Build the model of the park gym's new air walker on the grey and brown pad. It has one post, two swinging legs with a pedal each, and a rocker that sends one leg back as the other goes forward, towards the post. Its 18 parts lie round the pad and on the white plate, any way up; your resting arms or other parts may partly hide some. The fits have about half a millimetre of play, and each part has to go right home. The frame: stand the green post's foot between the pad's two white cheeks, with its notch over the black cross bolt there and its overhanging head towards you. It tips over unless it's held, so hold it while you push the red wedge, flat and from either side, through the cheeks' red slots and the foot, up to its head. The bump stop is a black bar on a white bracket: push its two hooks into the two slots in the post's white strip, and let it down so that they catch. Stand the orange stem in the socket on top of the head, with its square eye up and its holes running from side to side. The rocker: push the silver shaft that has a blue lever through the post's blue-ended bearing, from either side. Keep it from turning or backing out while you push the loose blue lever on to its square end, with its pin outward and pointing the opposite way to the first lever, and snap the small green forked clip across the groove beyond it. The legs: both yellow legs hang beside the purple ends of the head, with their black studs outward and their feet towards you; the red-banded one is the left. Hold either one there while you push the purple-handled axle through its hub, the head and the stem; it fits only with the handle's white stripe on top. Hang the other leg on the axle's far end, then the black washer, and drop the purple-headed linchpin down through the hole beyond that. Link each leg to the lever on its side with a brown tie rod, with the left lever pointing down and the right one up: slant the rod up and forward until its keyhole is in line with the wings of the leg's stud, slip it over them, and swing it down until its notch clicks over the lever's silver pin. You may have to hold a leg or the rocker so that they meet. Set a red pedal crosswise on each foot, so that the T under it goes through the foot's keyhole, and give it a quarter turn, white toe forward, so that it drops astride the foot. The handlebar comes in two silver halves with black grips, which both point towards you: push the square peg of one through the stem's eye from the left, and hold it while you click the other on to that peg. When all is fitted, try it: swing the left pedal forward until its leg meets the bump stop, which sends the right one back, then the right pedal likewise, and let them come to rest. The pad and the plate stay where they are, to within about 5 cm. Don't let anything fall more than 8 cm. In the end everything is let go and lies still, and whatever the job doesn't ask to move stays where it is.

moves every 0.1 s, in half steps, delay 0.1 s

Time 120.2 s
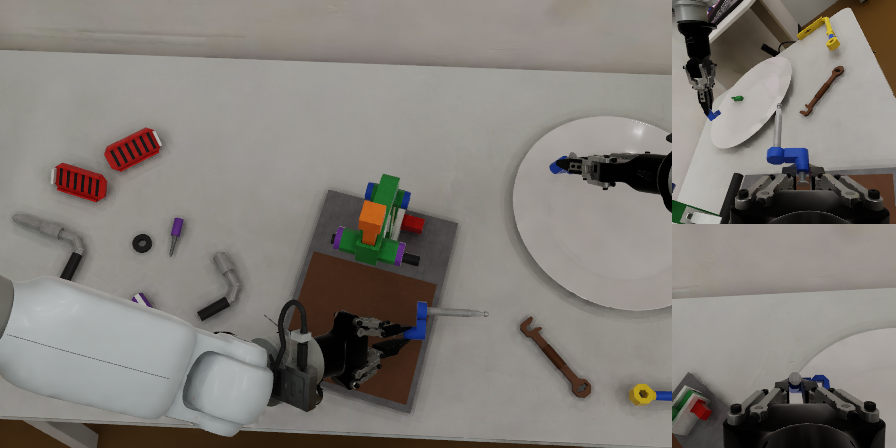C565 R580746389445567550584545531016e623646272 L527749329575554539498560420016e411643303

R480488475497508522490 L458488539522504497490
R472480476498510528490 L455476547530506494490
R476486478497508522490 L453488543524502496490
R478490475497506522490 L456486539522504497490
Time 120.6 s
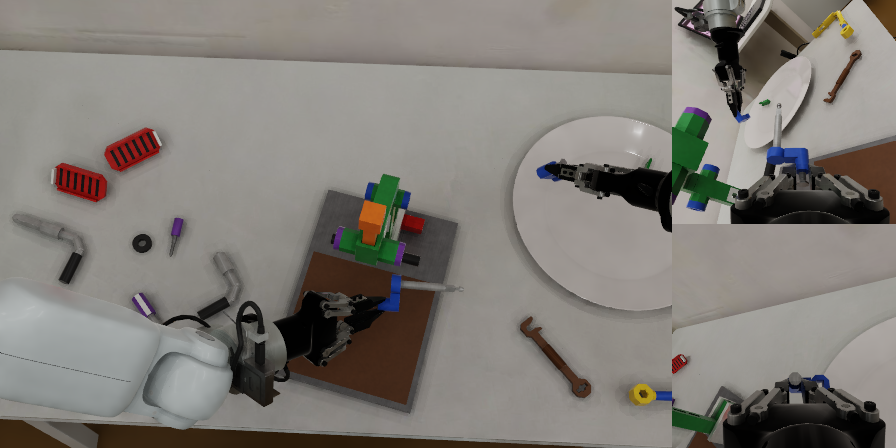C565 R575742385438558553576559525016e627648267 L518745337578543545498574433016e406642301

R472480476498508528490 L455478545528506494490
R478488477497508522490 L453486543524502496490
R478488477497508522490 L455486541524502496490
R472480476498510526490 L453478543528506494490
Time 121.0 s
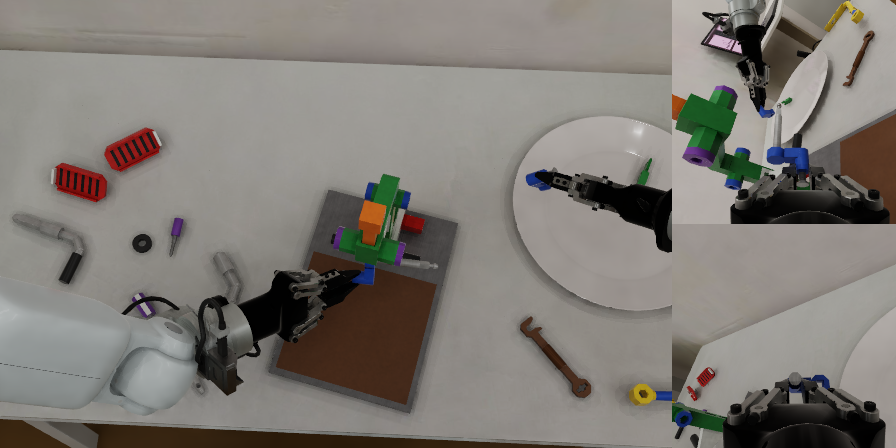C565 R570739381432548555567572520016e629649262 L511741344581532549499585447016e402641298

R476486476497508522490 L453486541522504497490
R476488476497508522490 L453490545522502499490
R472482476498508526490 L451486547528504496490
R474486476497506522490 L451492547524504498490
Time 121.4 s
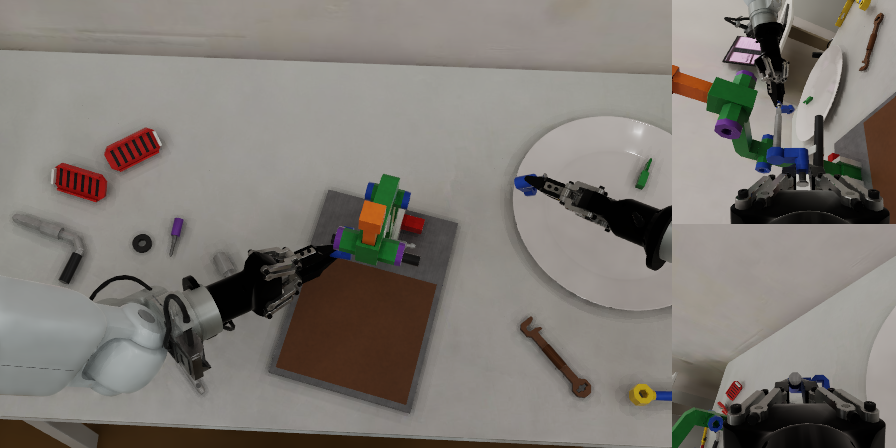C565 R565735377428537559555582515016e631651258 L503736352584520550501593463016e400642297

R478486477497508522490 L451504549522504501490
R474480476498510526490 L452504555526504498490
R474486474496508524490 L451510553526502500490
R474486474496508524490 L456508557526502500490
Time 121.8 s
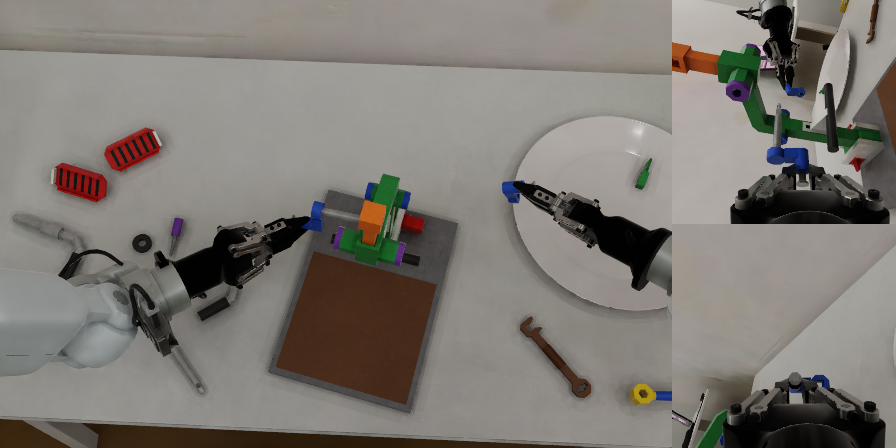C565 R560731372427525563541591511016e632653254 L494736361586509550501598480016e401647297

R472478474496510526490 L458506561526504500490
R474484476497506522490 L463506553522502501490
R472482474498508524490 L481504547516500503490
R472480476496510526490 L501502540512500501490
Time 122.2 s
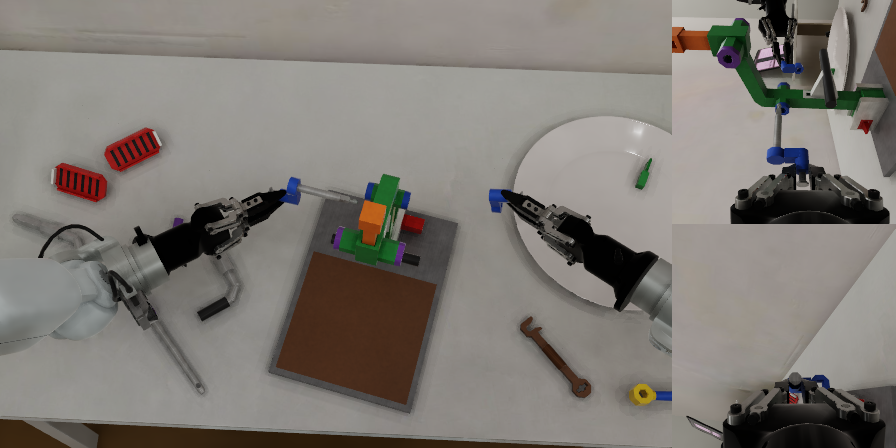C565 R556727368427514567525596507016e633654251 L487737371587501549501600495016e405654297

R472486474495506522490 L506496532510500499490
R481488481497506518490 L501502514
R485488485497506516490 L498502506
R485490485497504514490
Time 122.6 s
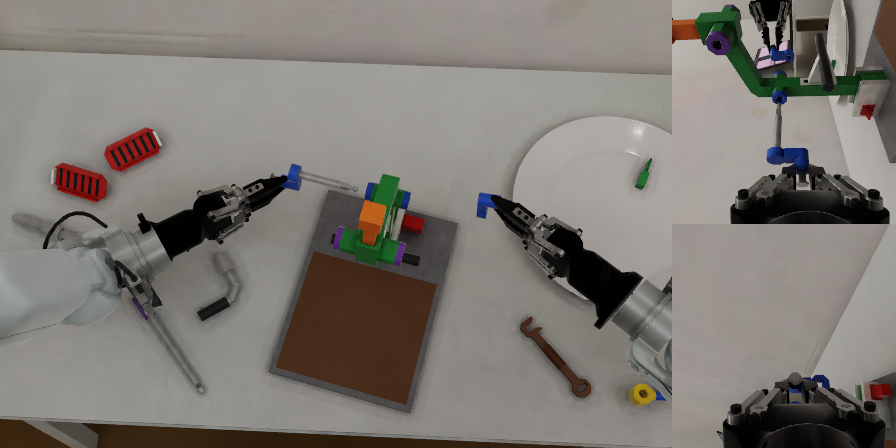C565 R551724364429505571511599503016e634656249 L487737376587499549501600500016e408657298

R489490489499504512490
R489492491501504510490
R489494491499504508490
R489494491499504510490 Le492502495
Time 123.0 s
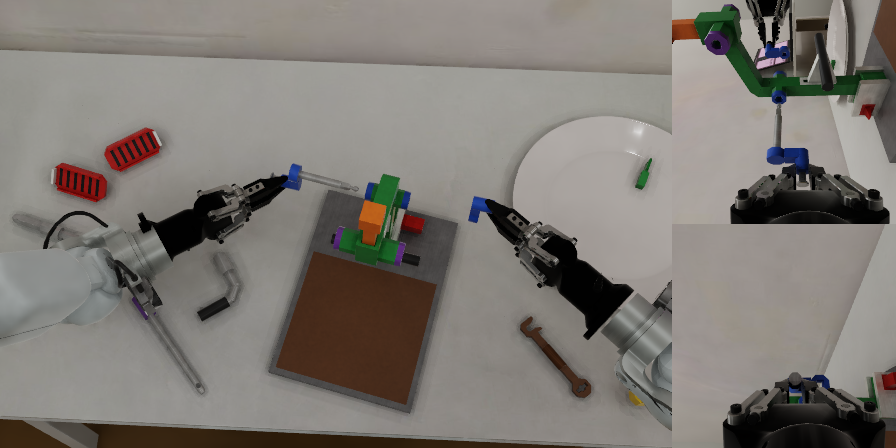C565 R549722362431501573503600502016e634657248 L487737376587499549501600501016e408657298

R489492491499504510490e499516486 Le489502493
R492496495498502506490e499516486 L496500500
R496498496
hold
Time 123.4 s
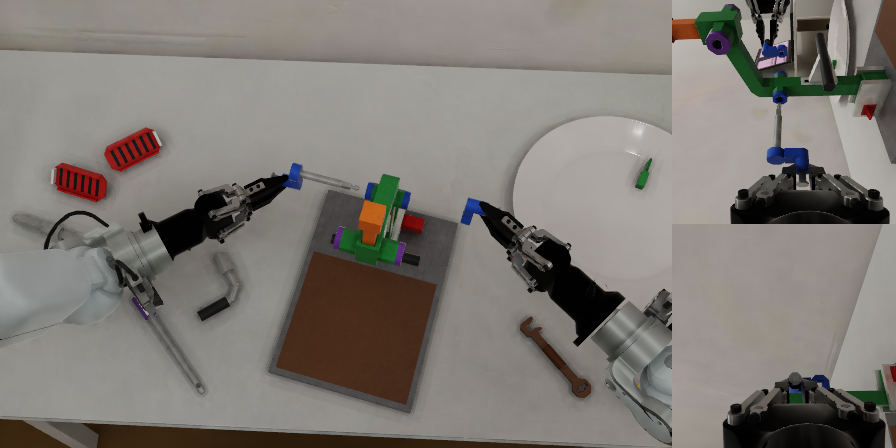C565 R547721361433498574498600501016e634659246 L487737376587499549501600501016e408658298

hold
hold
hold
hold
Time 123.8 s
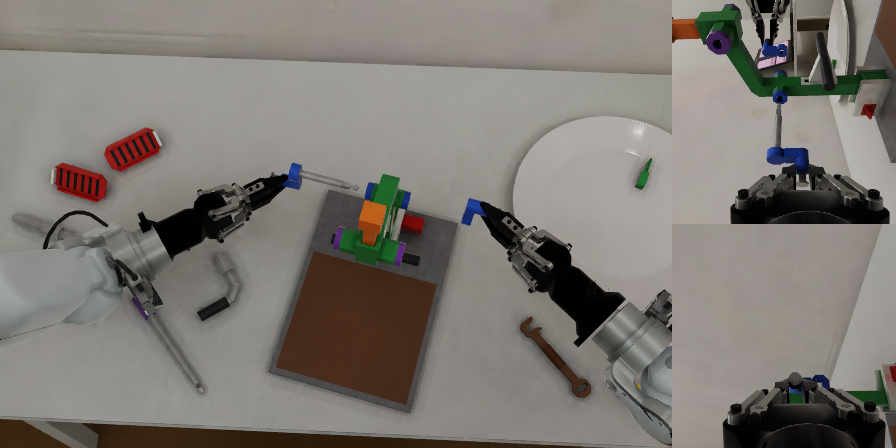C565 R548721361433498574498600501016e634659246 L487737376587499549501600501016e407658297

hold
L504500498
L510500497498500502490
L514500497
L514496499
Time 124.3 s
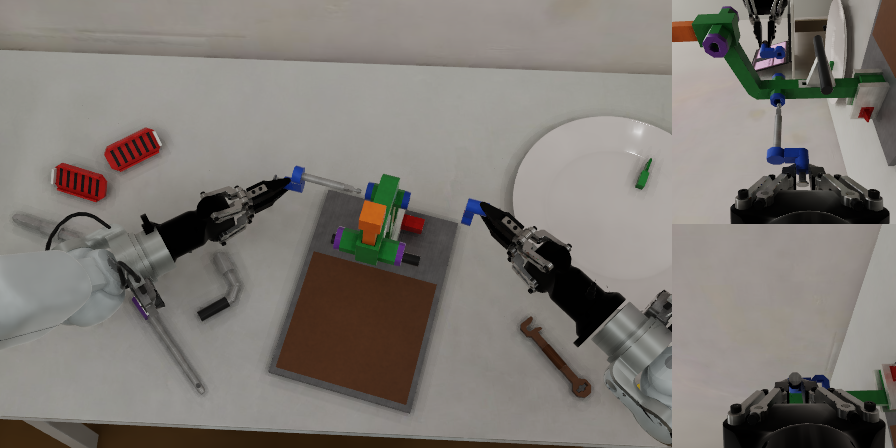C565 R548721361433498574498600501016e634659246 L488738375587500549500600500016e407657297

L514498499
L516496499
L516496499
L516498497
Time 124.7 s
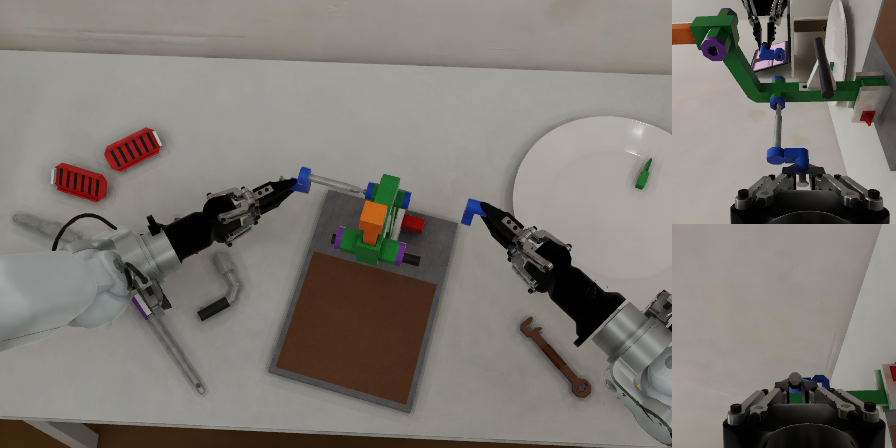C565 R548721361433498574498600501016e634659246 L490737375587500549500600500016e408657298

L514498497
L508498499
hold
hold
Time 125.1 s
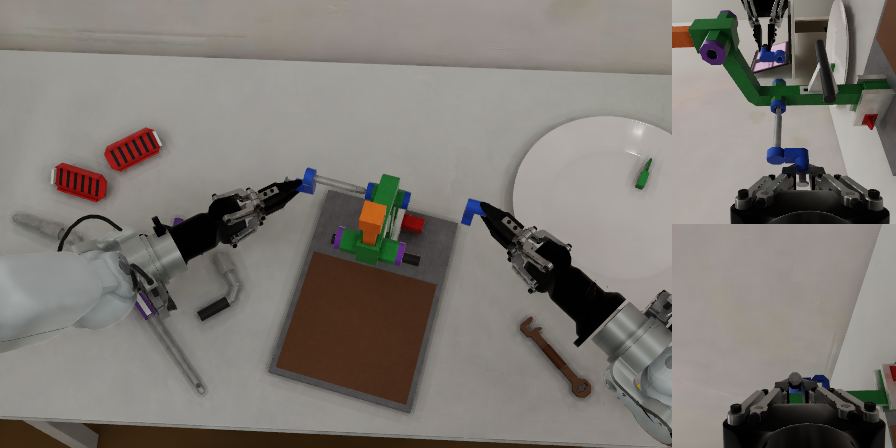C565 R548721361433498574498600501016e634659246 L492737374587500549500600500016e408657298

L508498499
L514498497
L518498495
L518500495
L516500495
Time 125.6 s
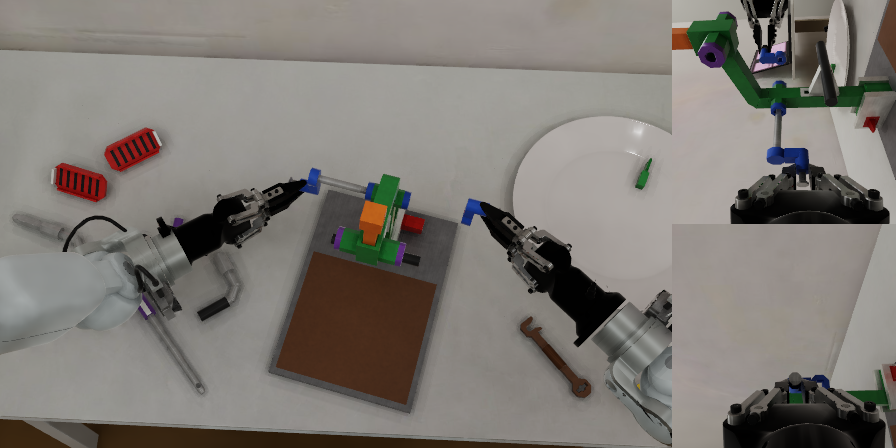C565 R548721361433498574498600501016e634659246 L494737374587500549500600500016e408657298

L514500495
L516500495
L516500495
L510500497
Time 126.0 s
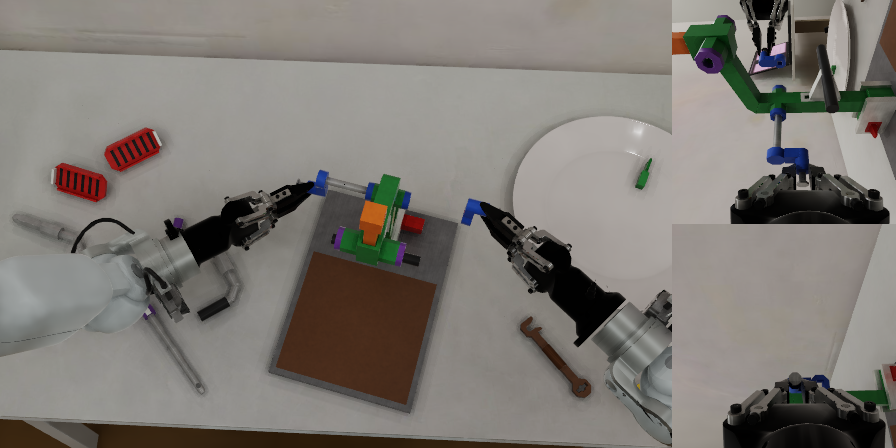C565 R548721361433498574498600501016e634659246 L496737373587500549500600500016e409657299

L506500498
L504500498
L504500498
L504500498
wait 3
L508500497
L514500495
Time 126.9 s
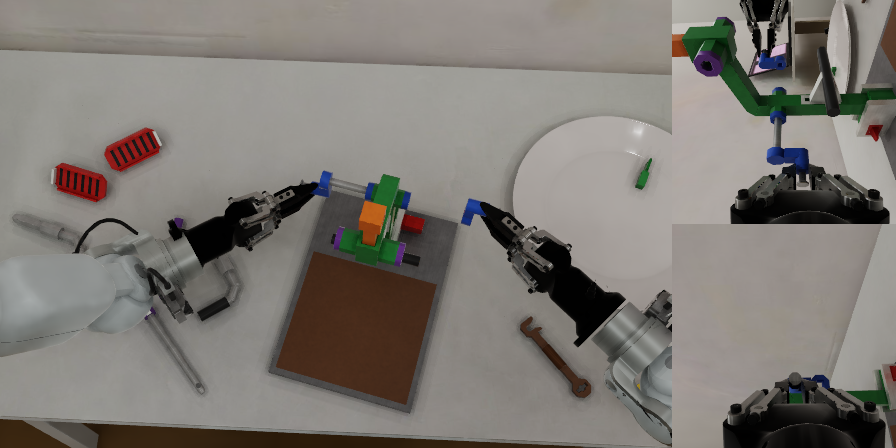C565 R548721361433498574498600501016e634659246 L497737373587500549500600500016e410657299

L518500495
L516500495
L514500495
L514500495
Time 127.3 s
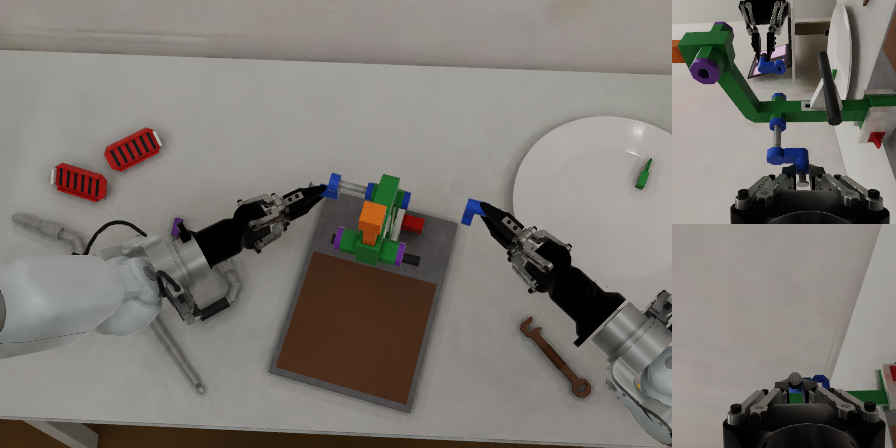C565 R548721361433498574498600501016e634659246 L500737372587500549500600500016e411657299

L516500495
L516500495
L508500497
hold
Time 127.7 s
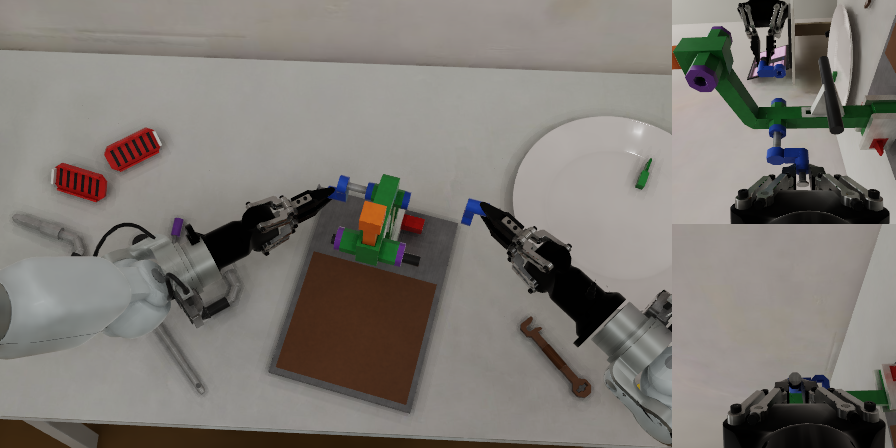C565 R548721361433498574498600501016e634659246 L503737371587500549500600500016e411657300

hold
hold
L510500497
L518500495
L522500493
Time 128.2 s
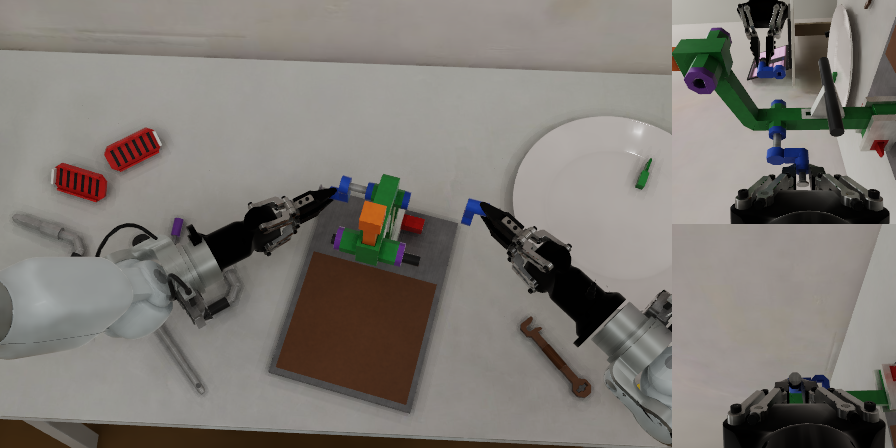C565 R548721361433498574498600501016e634659246 L504737371587500549500600500016e412657300

L516500495
L514500495
L514500495
L512500495
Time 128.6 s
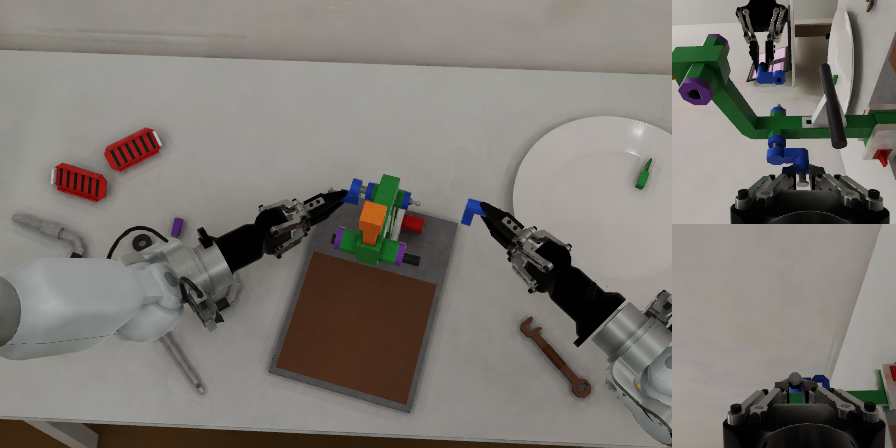C565 R548721361433498574498600501016e634659246 L507737370587500549500600500016e413657300

L512500495
L512500495
L510500497
L504500498
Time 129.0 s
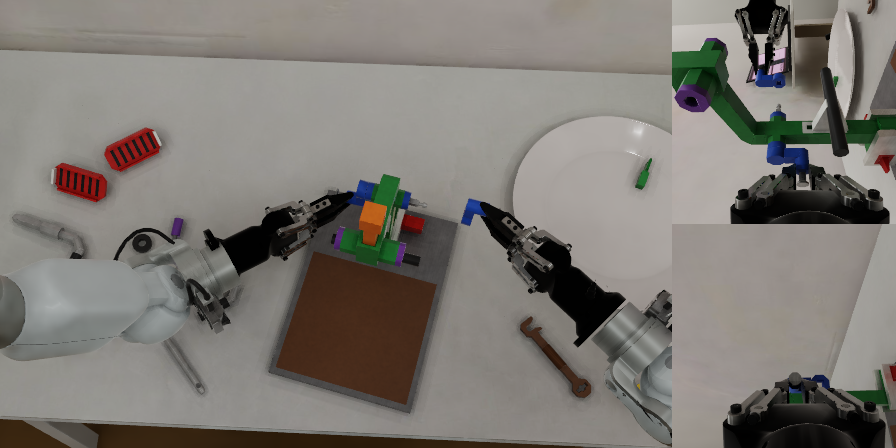C565 R548721361433498574498600501016e634660246 L509737370587500549500600500016e413658301

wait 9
R488500505
R478500507
R470500508
R478498505
